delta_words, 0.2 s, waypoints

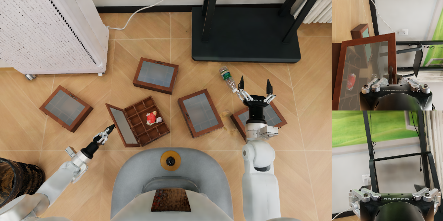R 330 702 341, 10 -2 99, 99 13 -10, 101. L -299 991 213, 64 4 77, 4 -100 2, 16. Camera 1215, -2 96 28, 100 2 0

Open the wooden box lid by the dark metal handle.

L left 18 down 10 near 7 tipnear 2 tipleft 5 open 7
